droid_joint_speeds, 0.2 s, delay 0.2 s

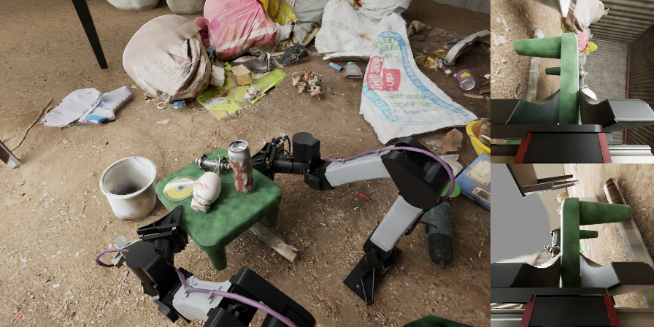R joints 2 89 41 39 -30 89, 420 -72 203, 83 53 -14, -15 -1 -99, 35. L joints 15 93 43 40 49 -87, 418 160 200, 82 -57 -12, 15 1 99, 35. Camera 5 300 804, 51 -47 -72, -68 -73 -1

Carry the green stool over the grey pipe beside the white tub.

[0.39, 0.19, 0.14, 0.05, 0.24, -0.02, 1.00, 0.46, 0.02, -0.03, 0.06, 0.32, 0.00, 1.00]
